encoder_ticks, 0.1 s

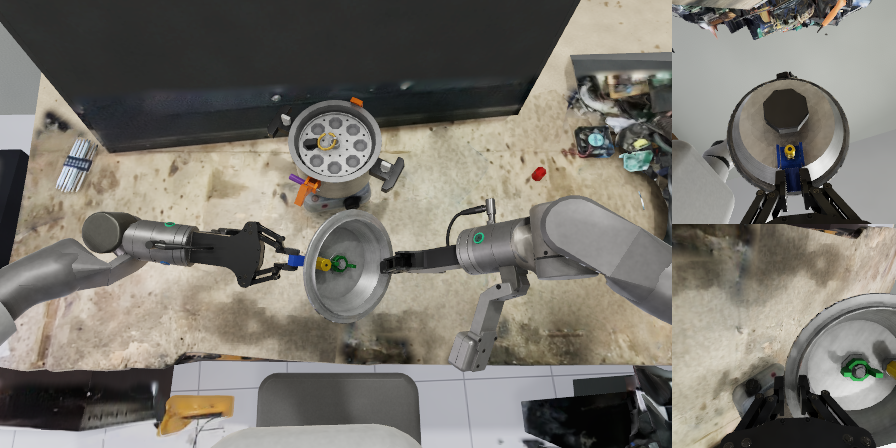R joints 127 65 -126 -123 -8 -36 31, 324 -78 175, 10 62 -78, -13 78 61, 13. L joints -96 63 124 -100 104 48 53, 324 61 220, -15 -99 5, 92 -12 36, 13. Camera 146 0 849, 34 0 -94, 0 -100 0
3492,2787,615,650,1954,1642,2402,13,957,2760,3464,909,3232,2596,2650,13

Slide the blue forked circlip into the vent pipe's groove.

3492,2787,615,650,1954,1642,2402,0,962,2752,3464,911,3235,2600,2643,0
